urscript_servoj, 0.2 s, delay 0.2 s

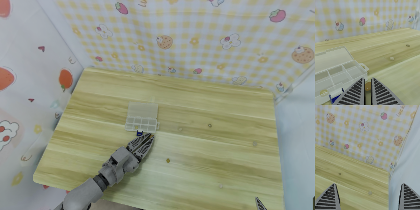R joints -155 1 6 -168 -16 -24 13, 370 -246 202, 94 3 -33, 13 -95 28, 118. L joints 102 46 9 -110 -34 14 -14, 549 148 19, 74 -53 -40, -58 -81 0, 12. Camera 391 56 707, 41 10 -91, 10 -99 -7
servoj([-2.7042, 0.0143, 0.0990, -2.9396, -0.2711, -0.4244, 0.2277]) # right
rq_move(4) # right
servoj([1.7745, 0.8064, 0.1654, -1.9276, -0.5942, 0.2493, -0.2454]) # left
rq_move(230) # left

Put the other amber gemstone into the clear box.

servoj([1.8049, 0.8350, 0.1156, -2.0047, -0.6341, 0.2976, -0.2246]) # left
rq_move(235) # left
